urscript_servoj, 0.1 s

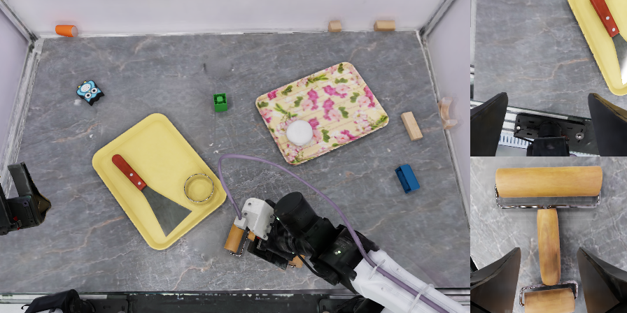R joints 44 67 30 -19 -15 -19, 161 -100 49, 21 57 -79, 93 -36 -1, 59. L joints 13 54 71 -72 2 2, 191 344 242, 56 9 -82, 18 -98 1, 84. Camera 64 -39 817, 35 2 -94, 0 -100 -2
servoj([0.7730, 1.1645, 0.5294, -0.3247, -0.2631, -0.3378]) # right
rq_move(76) # right
servoj([0.2213, 0.9483, 1.2423, -1.2565, 0.0321, 0.0288]) # left
rq_move(1) # left

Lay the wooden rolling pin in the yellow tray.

servoj([0.7822, 1.2114, 0.4875, -0.2118, -0.2578, -0.3306]) # right
rq_move(75) # right
rq_move(0) # left
